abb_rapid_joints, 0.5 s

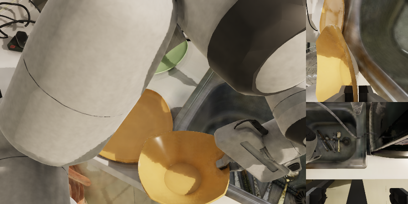R joints -1 -43 -1 -156 0 116 44, 330 -260 354, 5 1 -100, -2 -100 -1, 78. L joints -49 31 13 -126 11 109 -29, 333 73 60, -41 63 -65, 32 -57 -76, 6. Camera -117 7 733, 59 32 -74, 49 -87 1
T_ROB_R: MoveAbsJ [-0.9,-43.3,-0.9,-155.9,0.1,115.9,44.5], vmax, fine, tool0;
T_ROB_R: g_MoveTo 78.0;
T_ROB_L: MoveAbsJ [-48.6,30.5,12.8,-126.1,10.5,108.9,-28.6], vmax, fine, tool0;
T_ROB_L: g_MoveTo 5.6;

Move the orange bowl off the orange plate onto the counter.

T_ROB_L: MoveAbsJ [-48.6,33.2,12.7,-124.0,9.8,108.8,-30.3], vmax, fine, tool0;
T_ROB_L: g_MoveTo 32.9;
